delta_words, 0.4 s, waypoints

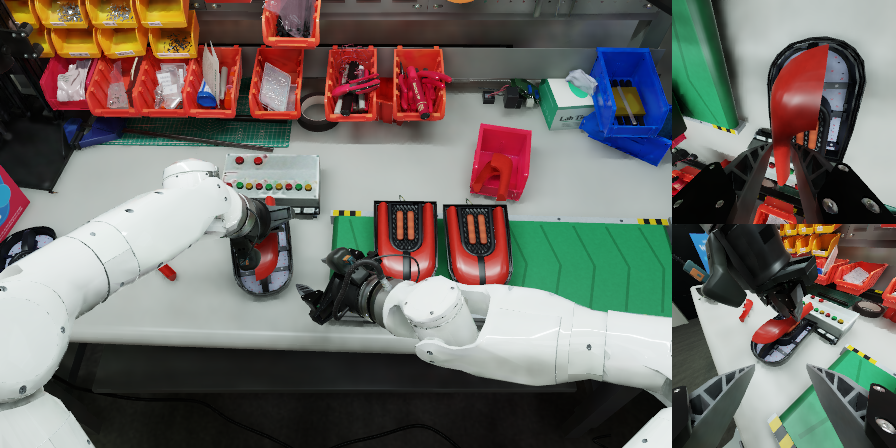R -66 858 473, -64 53 55, 65 0 76, 60. L -151 869 584, 20 88 44, -97 24 -4, 19. Camera 965, -3 83 56, 100 4 0

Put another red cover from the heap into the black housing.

R right 0 tipaway 0 close 1 L right 6 down 15 near 1 cw 2 close 15
